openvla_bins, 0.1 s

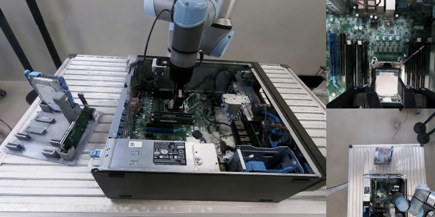R 47 -21 615, -6 69 72, 2 -73 69, 45. Camera 476, 6 -69 -72

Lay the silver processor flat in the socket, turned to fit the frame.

128 128 128 128 128 128 15
